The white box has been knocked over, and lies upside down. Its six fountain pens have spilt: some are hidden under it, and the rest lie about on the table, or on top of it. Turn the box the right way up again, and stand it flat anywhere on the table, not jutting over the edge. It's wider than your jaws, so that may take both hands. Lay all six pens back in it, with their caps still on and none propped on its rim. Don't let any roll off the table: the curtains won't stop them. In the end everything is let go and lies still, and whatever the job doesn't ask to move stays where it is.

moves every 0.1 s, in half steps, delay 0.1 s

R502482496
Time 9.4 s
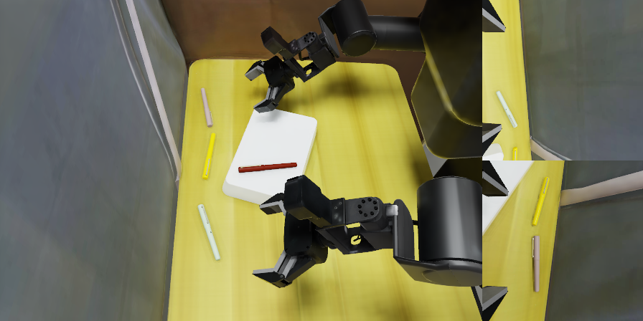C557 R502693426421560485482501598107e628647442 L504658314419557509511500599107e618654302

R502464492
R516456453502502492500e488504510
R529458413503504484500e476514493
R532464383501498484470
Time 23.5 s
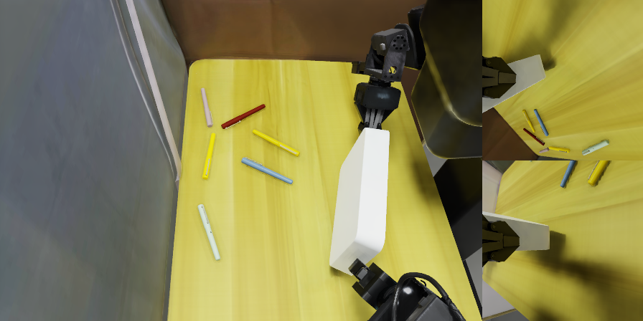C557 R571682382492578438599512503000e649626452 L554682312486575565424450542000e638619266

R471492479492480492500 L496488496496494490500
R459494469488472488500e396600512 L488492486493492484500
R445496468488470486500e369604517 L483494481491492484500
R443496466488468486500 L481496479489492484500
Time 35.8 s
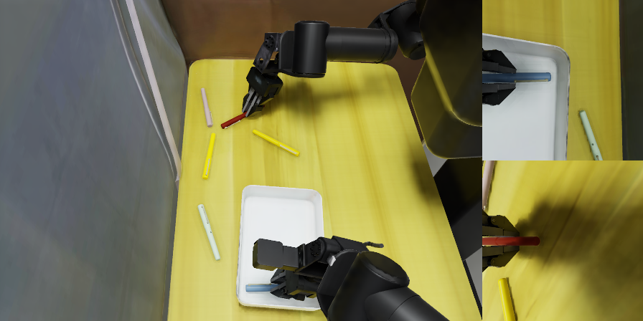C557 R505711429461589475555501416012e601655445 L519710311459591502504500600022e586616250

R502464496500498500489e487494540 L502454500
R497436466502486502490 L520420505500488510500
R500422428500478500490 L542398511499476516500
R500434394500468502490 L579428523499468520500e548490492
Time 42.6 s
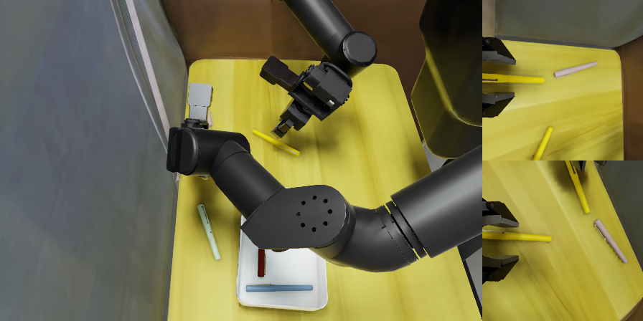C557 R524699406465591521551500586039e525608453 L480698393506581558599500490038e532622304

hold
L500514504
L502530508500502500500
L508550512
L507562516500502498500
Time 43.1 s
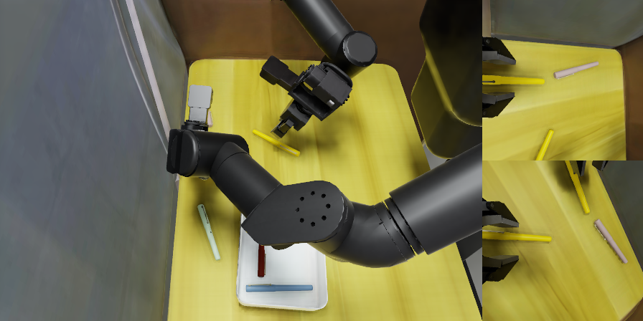C557 R524699406465591521551500586039e525608453 L480703395506581558599501489038e533624308

L508550512
L506534506
L502516502500500500461
L504506502500500500461
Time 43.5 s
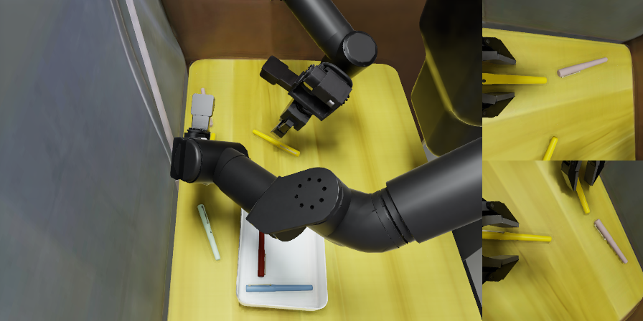C557 R524699406465591521551500586039e525608453 L481710397507581558599501488026e534626313

L502504500500500500474
L502504500500500500488
L502486498500500498488
L504468498500500498488
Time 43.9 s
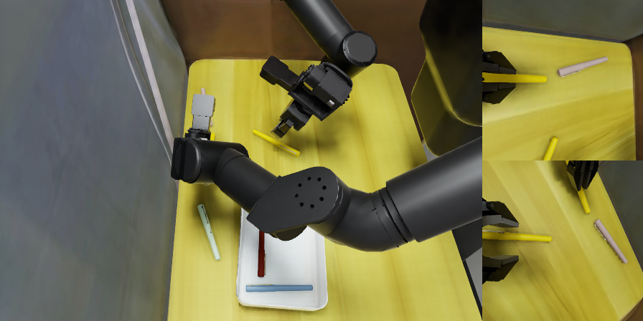C557 R524699406465591521551500586039e525608453 L481710397507581558599500488012e534626310

L513436474
L526414451
L541428421500498502490
L555446410502496502490
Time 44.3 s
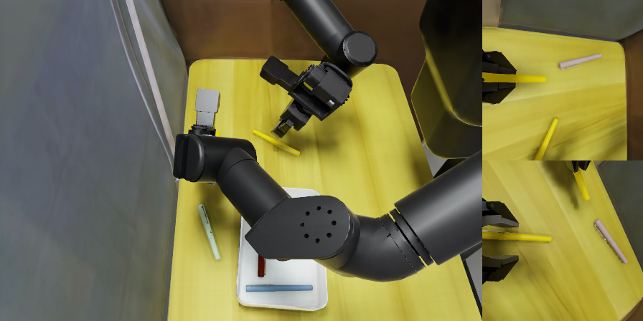C557 R524699406465591521551500586039e525608453 L487697387507581558599500489012e536622295

L566466396e558492378
L568476396500498500490e570492388
L572486396500496500490
L568488396
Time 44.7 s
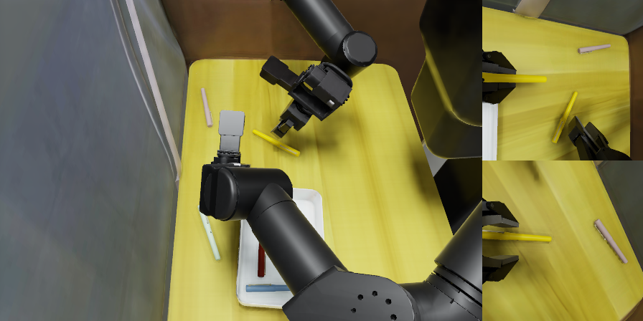C557 R524699406465591521551500586039e525608453 L500692365505581558600500491012e548618271

L568492392502496500490
L568496392
L566504398
L561508408498498498490
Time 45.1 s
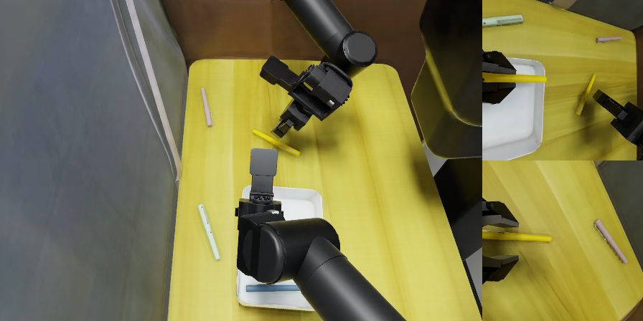C557 R524699406465591521551500586039e525608453 L513691343503581559600501493012e563611255

L544514437
L527516465
L512510486
L504506494
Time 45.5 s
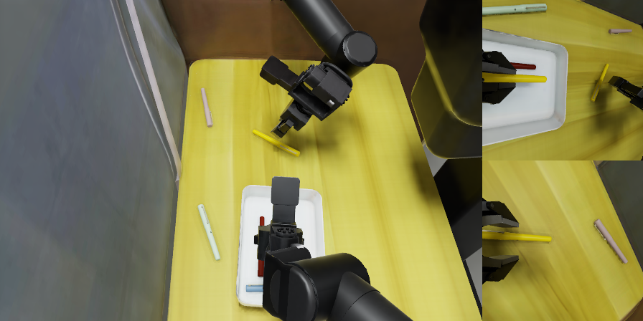C557 R524699406465591521551500586039e525608453 L520693334504581558600500494012e571607250

hold
hold
R496516496500504500500 L498520502500498500490
R490530492500506500500 L496538504
R488546494 L500562504
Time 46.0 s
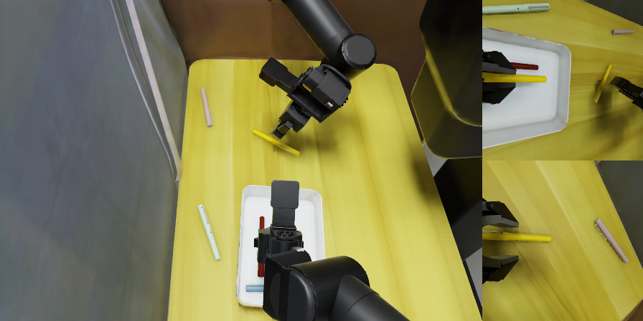C557 R523701406465591522553500585039e526610453 L519697335503581558600500495012e570609251

R488558498500504500500 L500574502
R494548504 L504560500
R498530502 L504538500
R498514500500500500460 L500518500500498500514
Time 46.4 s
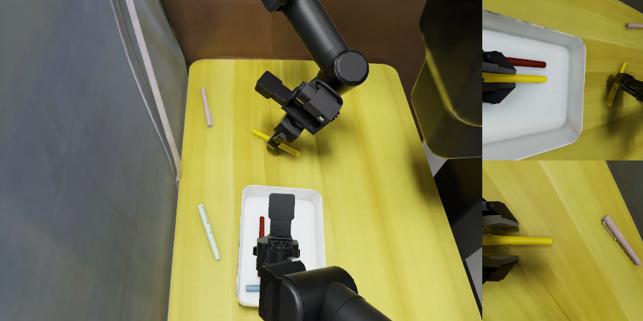C557 R521710406466591522554500584039e528615452 L519708335503581558600500495012e568614254

R498506500500500500460 L500506500500498500511
R500502500500500500474 L498478500500500500508
R500502500500500500489 L498454500
R500482498500500500489 L456426508494486502500
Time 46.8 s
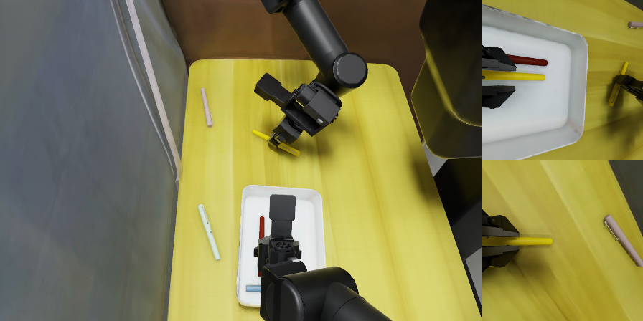C557 R521711406466591522554500584012e528615452 L520705335503581558600499495021e567613254

R500462498500500500489 L419414515488474502500
R497432468498490500490 L385430526486470504516
R498412440500482500490 L369458529484464501515e428530554
R496426398498470502490 L373486530484464499513e425542571
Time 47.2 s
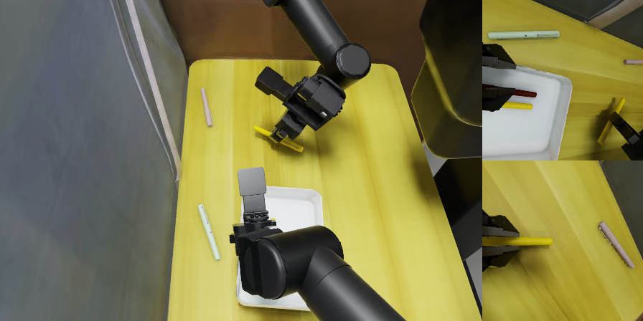C557 R522699400465591521549498587012e525610448 L499694338492588547598499518034e560613258

R496448374498464502490 L383506528486464498505
R499470368500462500490 L429522516490478498500
R497480362498460502490 L466524509496492500500
R497490370498464502490 L490520498
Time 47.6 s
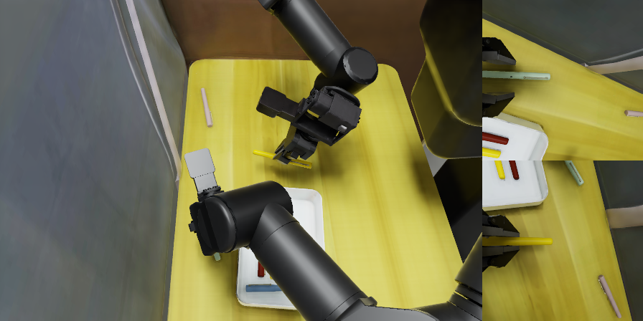C557 R522692373461592510522499597012e521604433 L484697341486591538594500534038e549618269

R496496378498468502490 L500508502
R495506418498478502490
R498514454498488500490
R501512482e506520498
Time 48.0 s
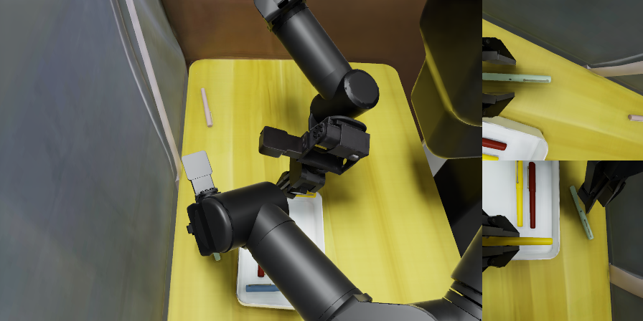C557 R522694356459591502505500600012e521604422 L484698341486591538594500535038e549619270

R500502492e504516504
hold
hold
hold
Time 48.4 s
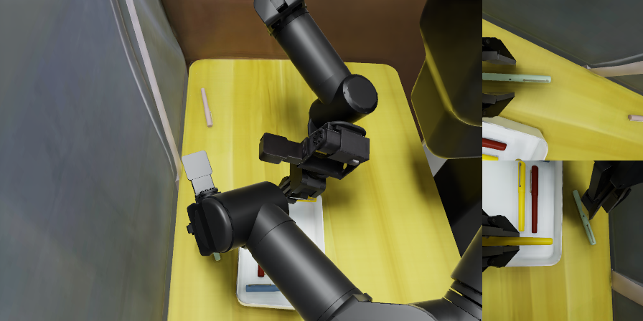C557 R522694355460591502505500600012e522607422 L484698341486591538594500535038e549620271

R498518502 L496516504
R498538504 L494530508500498502500
R500562504 L498548512
R502576502e528566507 L500560514
R506560502e528562513 L500550510
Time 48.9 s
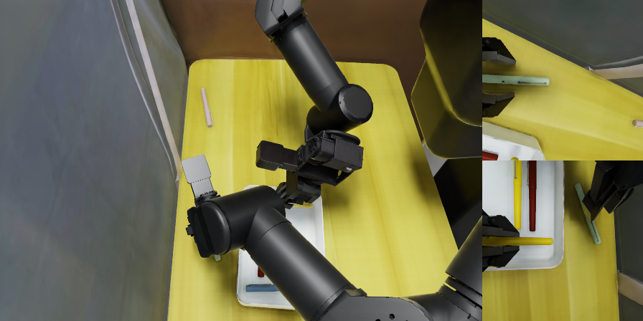C557 R521704354459591501504501600012e524612422 L482707344485591538593501535038e548623274

R508542506 L502532506
R502518498500500500514 L500512502500500500461
R500506498500500500512 L500504500500500498461
R502478500500500500509e503508518 L498502500500500500475
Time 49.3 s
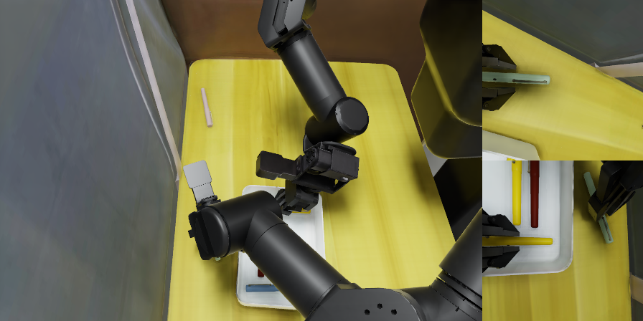C557 R521709356459591502505500600021e526618425 L482711344485591538593500536012e548625276

R502456502e497500526 L500500502500500500488
R483434531498514502500 L500484500500500500488
R462416561500524506500 L502468500500500500488
R443432588500532508500 L504428498502502502490
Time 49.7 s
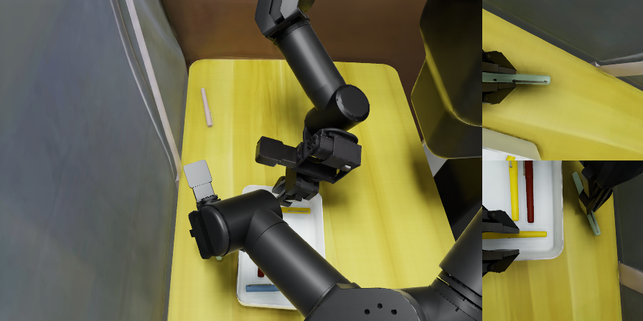C557 R518697363458591507515499599022e525615432 L483709344486592537593500536012e548623274

R436454602500536510500 L510398498502506502490
R436472614504540508500 L540396491502514502490
R436480614504540508500 L571408486502522502490
R436486614504540508510 L597440479500526500490e550466438
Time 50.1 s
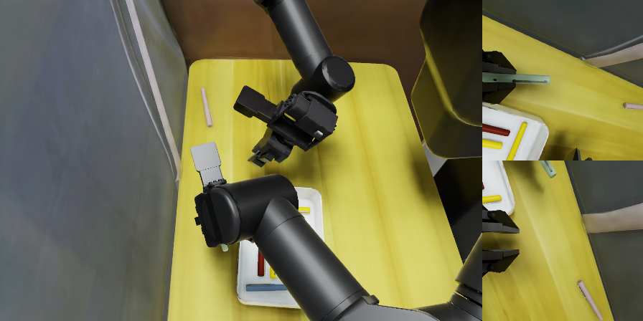C557 R505690385457588520542500591022e524609445 L492690342489591539596500527012e552616266

R436490614504542508510e502470546 L611460478500530500490e560472440
R434494614506542508512e503472538 L621484476500530500490
R430496614508540508507 L621498476500530500490
R434504616506542508505 L609524480500528498490
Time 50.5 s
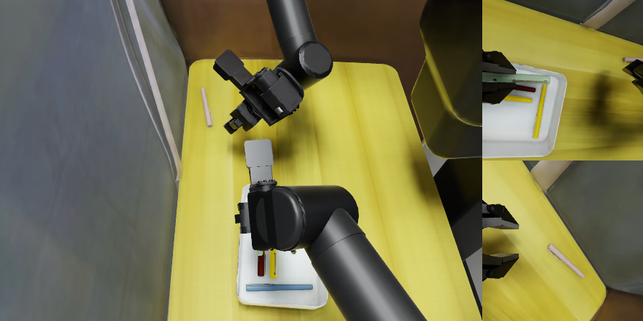C557 R492689409461585536567499574037e525606455 L515685337497591541600501506012e563610255

R432506614506542508500 L591542483500522498490
R442522606506538506500e508500514 L556544490500512496490
R447532594506534506500e504506502 L524538495
R466534557506520502500 L504520498
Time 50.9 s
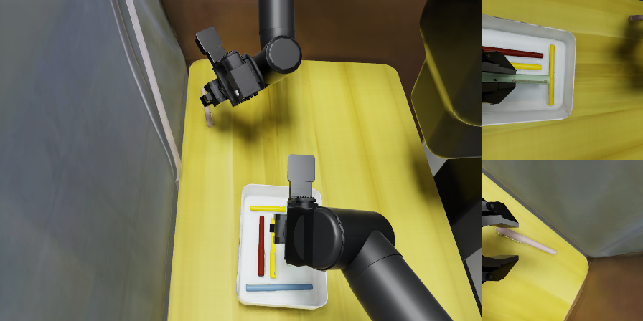C557 R479693431469581550585500553039e527606460 L526693335502591541600500495012e570608251

R487538520502508500500 L504506500
R500524500
R502508498e496498494
Re494494494
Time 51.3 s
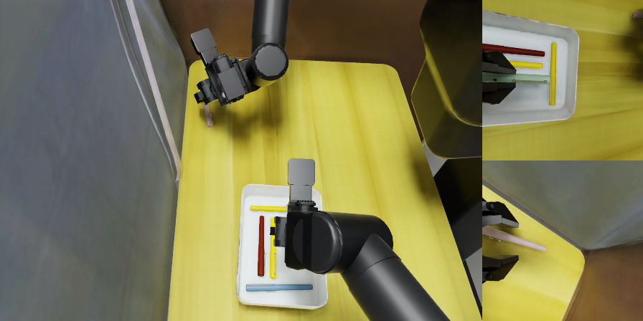C557 R478698434472581551587499549039e528608459 L527694335502591541600500495012e570609251

R498498498
hold
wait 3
R496516502 L500520498
R492530506 L500538496
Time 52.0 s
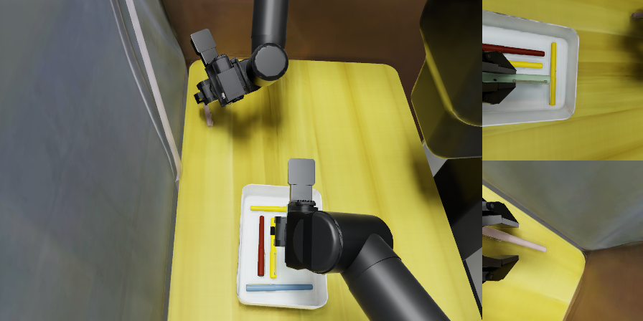C557 R477699434470581551587500550039e528609458 L526695335501591541600501495012e570610251

R492550512500498500500 L504562494
R490560514 L502576496
R498548512 L506562498
R500530506 L504540498
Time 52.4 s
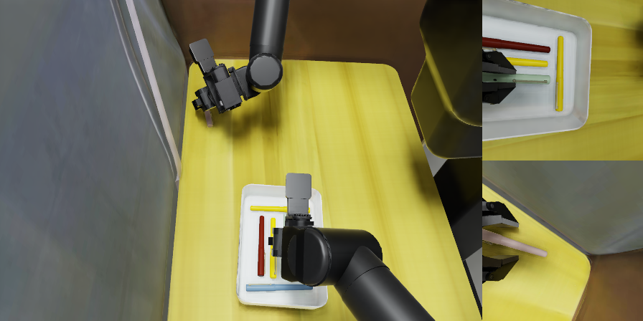C557 R475709436470580551586500551039e529614456 L527707334502591541600500495012e569613253

R498514502500500500461 L500518500500500500514
R500506500500500498461 L500506500498500500511
R500502498498500498475 L500478500498500500508
R500500498498502500488 L498454502
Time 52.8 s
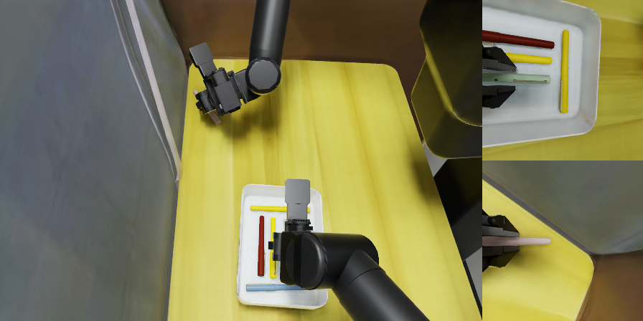C557 R475711437470581551586500551012e530615456 L527708334502592540600500495021e569613253

R502482498500500500489 L469424479496500502500
R502466498500498500489 L443404458490500502500
R511444474500480500490 L410422435486498504500
R526430449500462500490 L395446424482498505500
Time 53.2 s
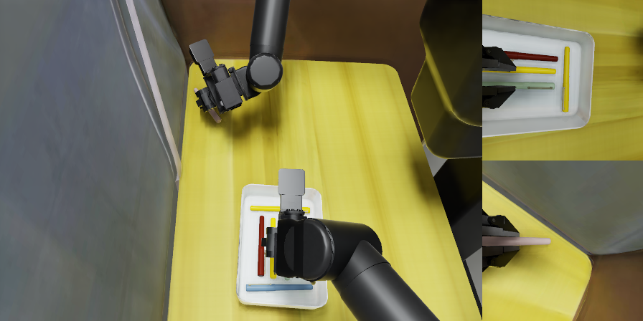C557 R476704434467581549583500556012e529611458 L519693327503594534600498495021e568608252

R541444425500448500490e484440513 L393470418480498505500
R547462418500440500490e482448501 L400480427482498503500e474502513
R551474412500436500490 L430490446488498502500e482508511
R551480410502436498490 L455494468494498502500
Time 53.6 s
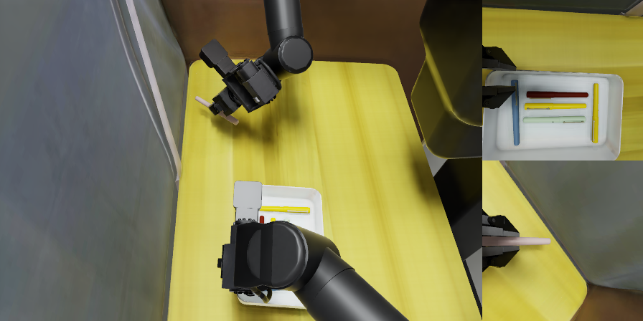C557 R485695417449581531553501585012e526601459 L500689311500598522600500496021e564606253

R553486410502436498490 L482500487
R551486410500436500490 L492498498
R553490412502436500490
R551490410502436500490e490484486
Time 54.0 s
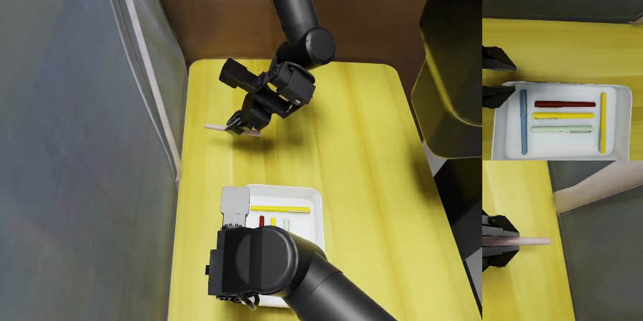C557 R496693397441581504508500600012e523595456 L498689310500598521600500496021e563606253

R551492410502436500490e492486488
R549492412500440500490
R549492410500438500490
R551494410500436500490
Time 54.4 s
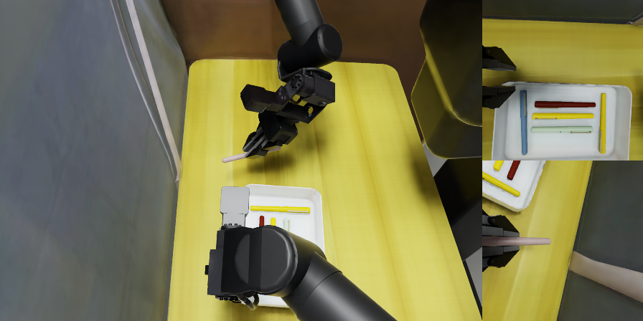C557 R508691377446581477461500592012e520591450 L498689310500598521600500496021e563606253

R549494410502436500490
R549496412502438502490e491488466
R545494410500438502490e495498472
R547496408498438500490
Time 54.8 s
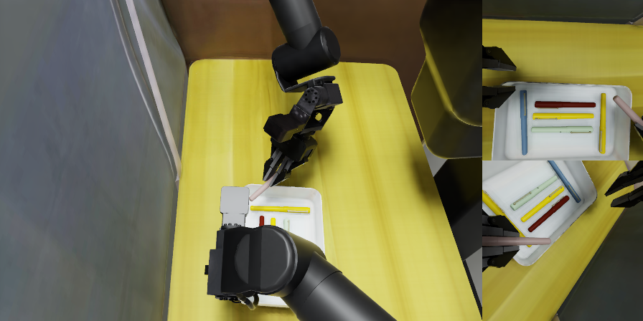C557 R520691359463582455423500564012e518587440 L498689310500598521600500496021e563606253

R547496404498438502490
R545498408500438502490e496504448
R541500413500442502490e499520460
R539502417498448502490
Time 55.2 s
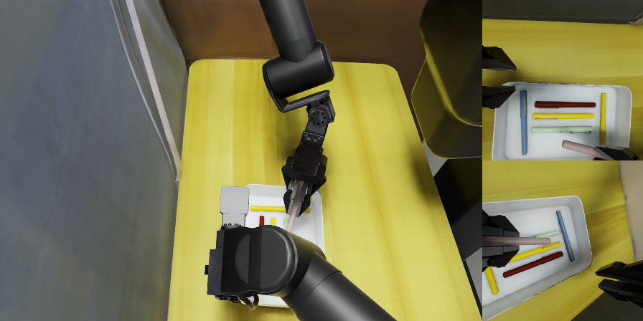C557 R530692340487581443403500522012e517587431 L498689310500598521600500496021e563606253

R530506441500464502490
R513510466500482502490e504534490
R501506484500492500490e504534512
R500502492
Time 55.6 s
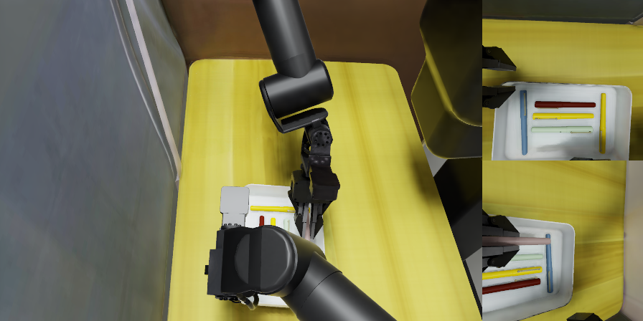C557 R535693332498581442400500504012e517590425 L498689310500598521600500496021e563606253

R498498496
hold
hold
R496518500
R496538502
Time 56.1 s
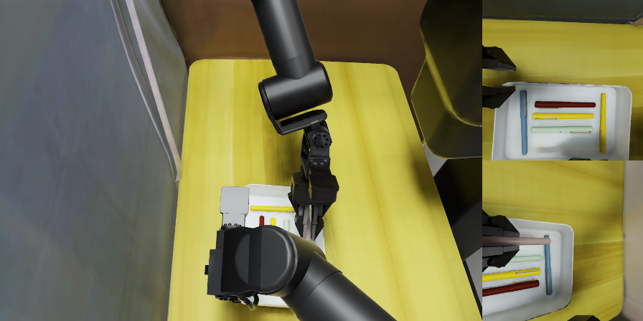C557 R534694331497581441400500504012e518595426 L498689310500598521600500496021e563606253

R500564504e516574515
R502578502e521594519
R504560500
R504536498
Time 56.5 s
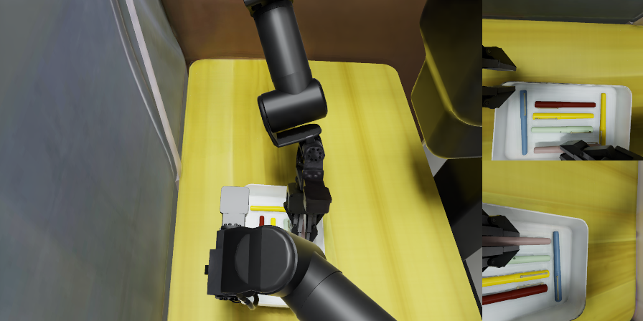C557 R534707332498581442400500504012e521605428 L498689310500598521600500496021e563606253

R500516498500502500514e512532512
R504506500500502500512e511532518
R504482496498502498509
R502464498
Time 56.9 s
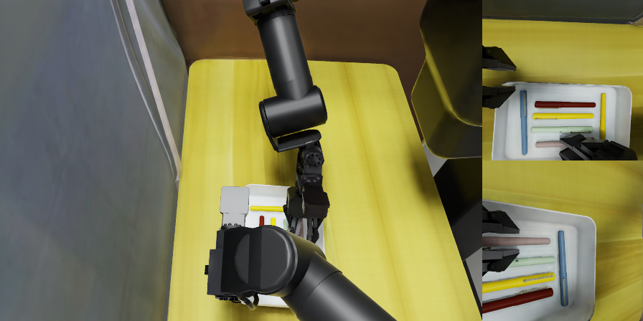C557 R534708332497581442400500505022e522609432 L498689310500598521600500496021e563606253

R494432514
R489406532e492464564
R484414561498500502506e503466594
R481432583496502502506
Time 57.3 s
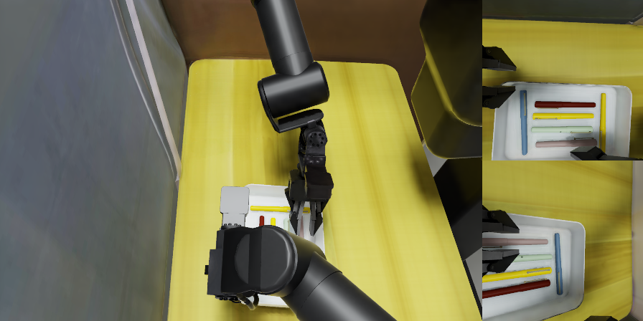C557 R533693339497581441400500505025e522603442 L498689310500598521600500496021e563606253

R482458605500502502517
R482472611502500500514
R484484604502500500516
R483488591500502502510e549486594
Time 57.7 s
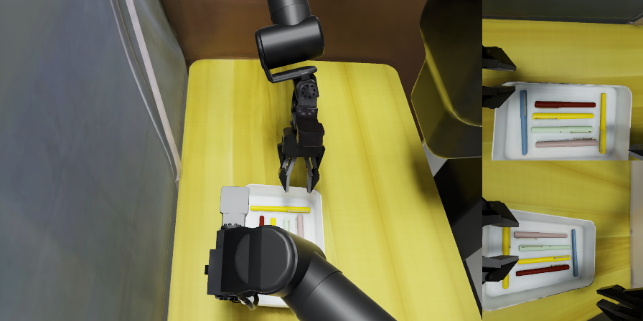C557 R529687361497581442400499505044e526595462 L498689310500598521600500496021e563606253

R492494564500502500506e542498567
R495498540
R499498516
R500500506
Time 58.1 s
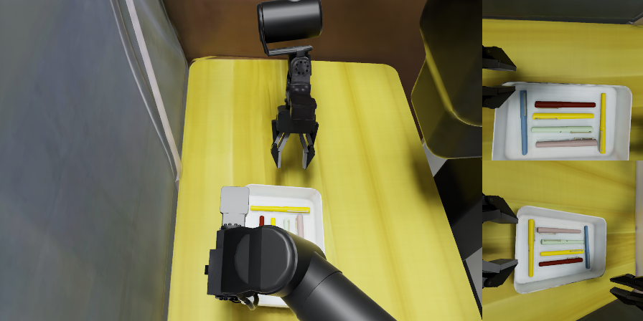C557 R528686370496581442400499506049e532594473 L498689310500598521600500496021e563606253

hold
hold
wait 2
R500500496502500500500
R500500492506500498500
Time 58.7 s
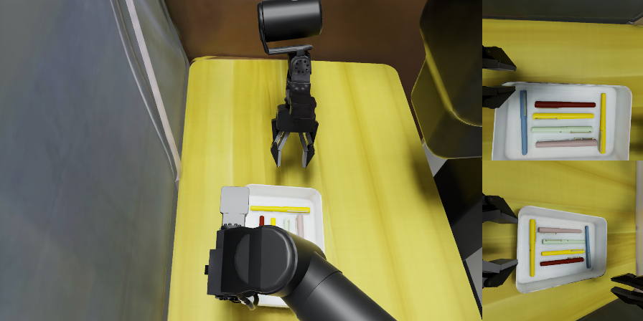C557 R528686370496581442400500506049e531593471 L498689310500598521600500496021e563606253

R499498480516500499500
R495498470522500501500
R495494466520498503500
R497496472518498501500
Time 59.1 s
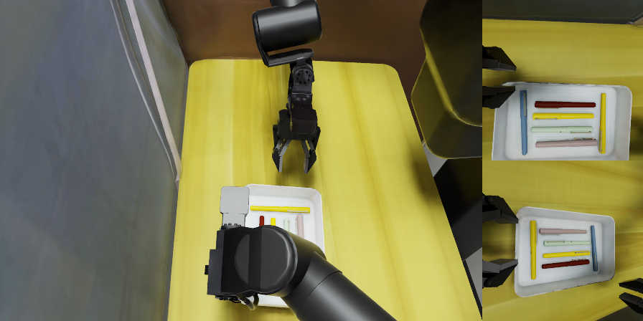C557 R529686366497589454400500506049e525592463 L498689310500598521600500496021e563606253

R497498478512498500500
R495498484506498502500
R496498494
R496498496
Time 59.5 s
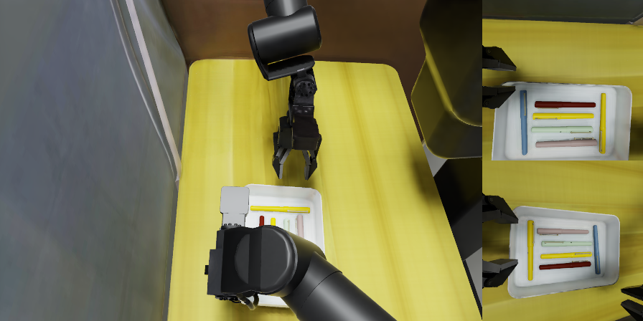C557 R529686363498591459400500505049e522591455 L498689310500598521600500496021e563606253

hold
hold
hold
hold
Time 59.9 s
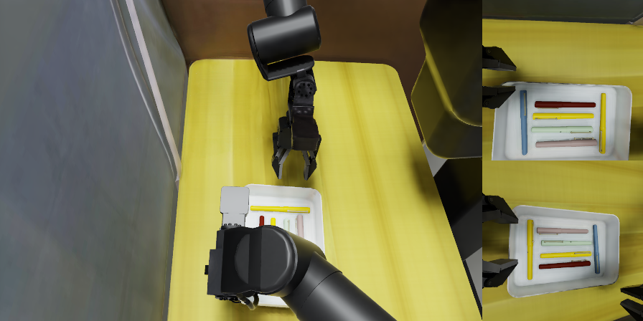C557 R528686363497591459400500505049e522591455 L498689310500598521600500496021e563606253

hold
hold
hold
hold
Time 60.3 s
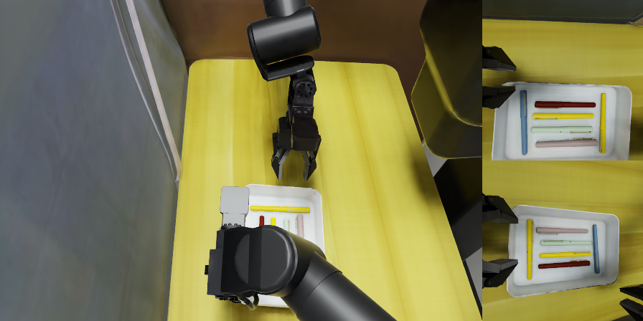C557 R528686363497591459400499505049e522591455 L498689310500598521600500496021e563606253

hold
hold
hold
hold
